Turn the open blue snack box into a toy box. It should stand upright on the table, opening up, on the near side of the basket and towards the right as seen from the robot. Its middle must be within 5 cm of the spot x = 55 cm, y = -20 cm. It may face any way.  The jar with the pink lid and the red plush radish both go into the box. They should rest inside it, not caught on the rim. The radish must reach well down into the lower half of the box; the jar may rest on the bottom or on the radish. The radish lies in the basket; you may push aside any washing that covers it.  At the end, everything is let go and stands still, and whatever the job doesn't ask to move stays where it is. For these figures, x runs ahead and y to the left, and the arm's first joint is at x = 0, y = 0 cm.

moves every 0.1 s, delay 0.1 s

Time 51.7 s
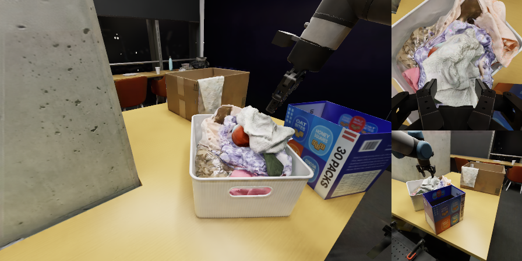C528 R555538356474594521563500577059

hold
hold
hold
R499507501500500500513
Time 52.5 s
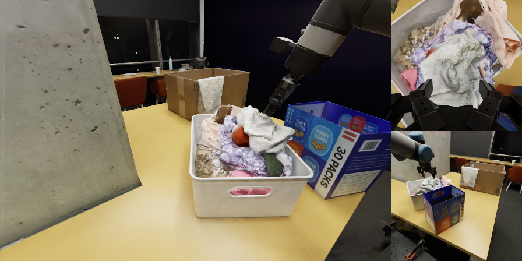C528 R554542357473594522564500577072

R496518502
R496518502
R496518502
R496518502
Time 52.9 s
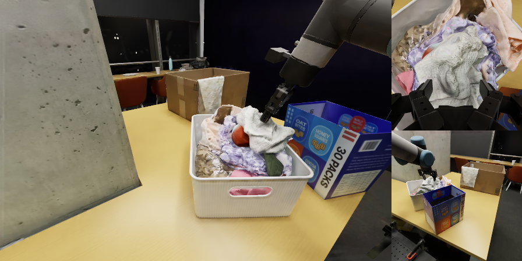C528 R553548359473594522564500577072

R496518501
R498512500499501499460
R499507499499501499460
R499502498500500500460
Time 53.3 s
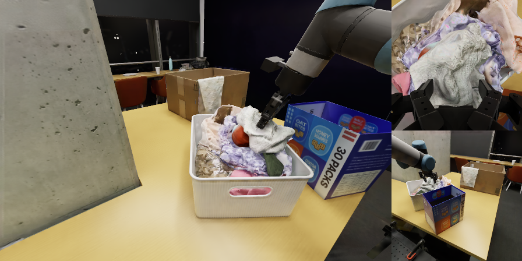C528 R552552359474594522564500577055

R499502499500500500460
R500502499500500500460
R500503498499500499461
R500504497499500500464
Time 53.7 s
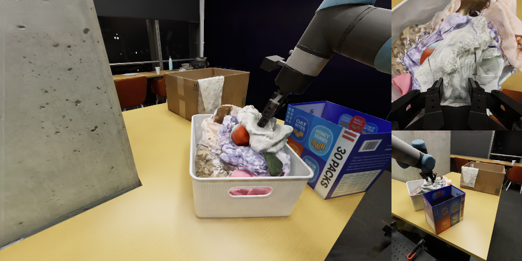C528 R552551360473594523564500577034

R500504497499500499466
R500499498499500500470
R500492498499500499472
R500487499500500500472
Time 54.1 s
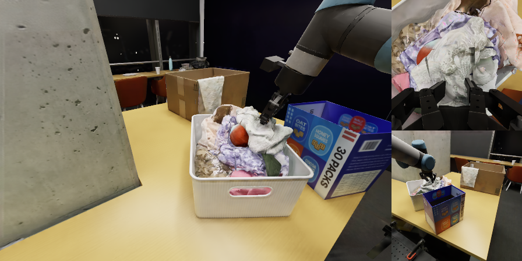C528 R552551359474594522564500577028

R500484499500500500472
R500483500500500501473
R499482500500500500475
R500481501501500500476
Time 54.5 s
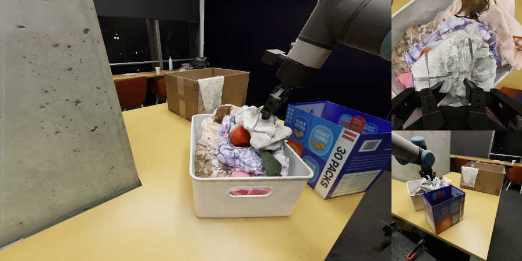C528 R552546359474594521564501577024

R500481501501500500476
R500480501501500501476
R500481501
R500480501
